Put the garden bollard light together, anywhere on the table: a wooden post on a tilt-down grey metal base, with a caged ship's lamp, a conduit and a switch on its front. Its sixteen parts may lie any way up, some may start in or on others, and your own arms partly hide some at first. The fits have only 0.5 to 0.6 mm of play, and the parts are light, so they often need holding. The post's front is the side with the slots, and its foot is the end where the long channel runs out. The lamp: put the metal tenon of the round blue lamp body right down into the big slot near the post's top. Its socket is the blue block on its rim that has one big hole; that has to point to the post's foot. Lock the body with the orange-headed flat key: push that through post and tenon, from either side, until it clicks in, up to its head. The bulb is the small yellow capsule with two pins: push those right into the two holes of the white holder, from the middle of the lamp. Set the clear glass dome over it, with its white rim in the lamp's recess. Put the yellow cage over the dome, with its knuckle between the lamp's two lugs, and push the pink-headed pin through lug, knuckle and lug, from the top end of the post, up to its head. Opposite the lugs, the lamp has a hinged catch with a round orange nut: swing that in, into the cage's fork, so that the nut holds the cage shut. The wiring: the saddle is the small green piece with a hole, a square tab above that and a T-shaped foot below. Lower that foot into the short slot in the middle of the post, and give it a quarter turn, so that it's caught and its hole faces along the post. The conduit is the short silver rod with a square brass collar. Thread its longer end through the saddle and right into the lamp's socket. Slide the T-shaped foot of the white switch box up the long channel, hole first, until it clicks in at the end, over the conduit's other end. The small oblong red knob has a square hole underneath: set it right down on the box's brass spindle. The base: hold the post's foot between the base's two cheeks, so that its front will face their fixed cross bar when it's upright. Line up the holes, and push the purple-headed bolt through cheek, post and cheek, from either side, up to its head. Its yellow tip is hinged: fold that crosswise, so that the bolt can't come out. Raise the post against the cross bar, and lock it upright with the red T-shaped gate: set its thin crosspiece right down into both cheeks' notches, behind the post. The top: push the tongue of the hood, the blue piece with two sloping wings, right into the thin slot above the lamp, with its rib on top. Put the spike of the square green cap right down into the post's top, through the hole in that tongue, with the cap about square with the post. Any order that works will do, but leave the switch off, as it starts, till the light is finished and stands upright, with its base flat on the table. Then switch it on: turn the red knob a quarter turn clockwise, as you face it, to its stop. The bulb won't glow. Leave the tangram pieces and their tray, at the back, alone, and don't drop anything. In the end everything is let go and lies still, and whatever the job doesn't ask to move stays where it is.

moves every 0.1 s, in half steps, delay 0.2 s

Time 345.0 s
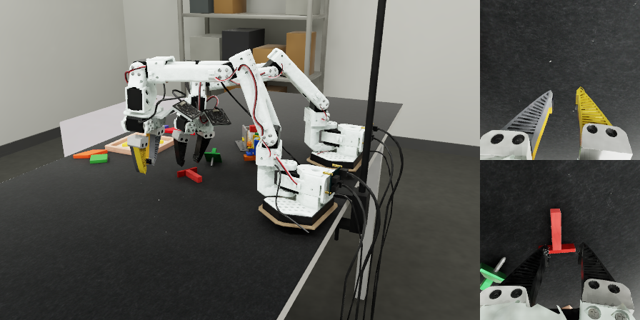C519 R475573454489599499420490441023 L460563425496600501464499407018

hold
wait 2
R513508491501504488500
R525516483504506478500
R519524488502504483500
R503526496
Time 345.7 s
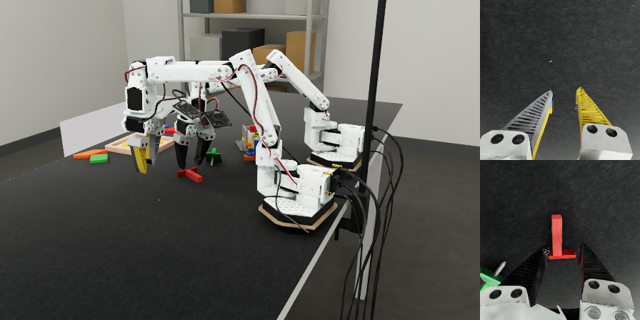C519 R477575452496600500420496440023 L460563425496600500464499407018

R498520501
R495514498499504503500
R495508498500504500500
R499506498
R502504499
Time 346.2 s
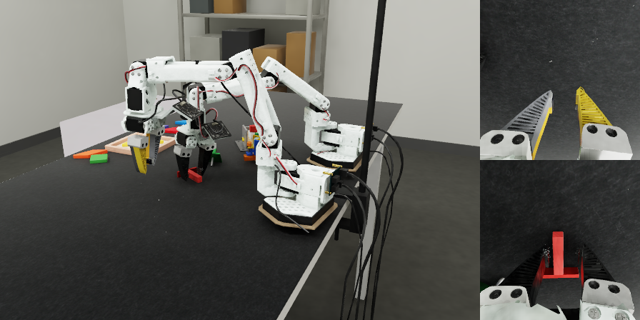C519 R477579451497600500420497440023 L460563425496600500464499407018

hold
hold
hold
R502502499501502497477
R502502499501500497477
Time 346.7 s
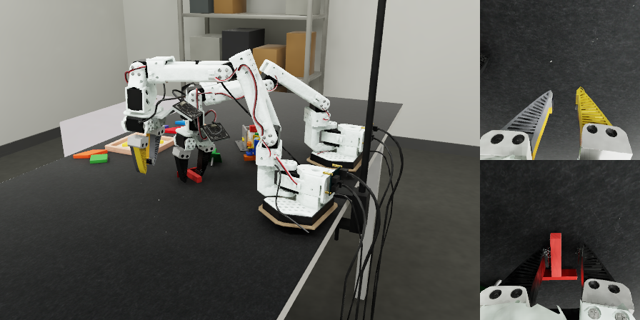C519 R477579451497600500420497440023 L460563425496600500464499407018

R503502501500500500488
R500500500500500500492
R500500500500500500492
R500502500500500500492
hold
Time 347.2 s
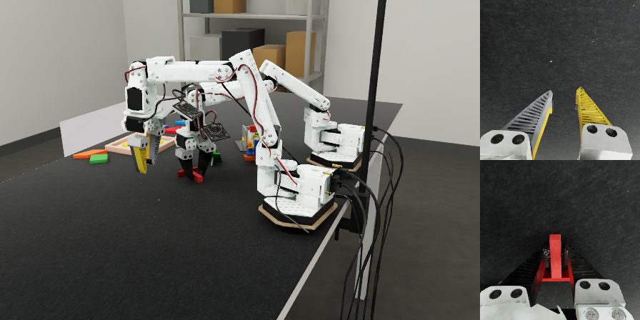C519 R477579451498600500420499441009 L460563425496600500464499407018

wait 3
R493482517499508503492
R487462532498514505492
R481460568497528508492
R470460599498540517492
R482470613499546512492
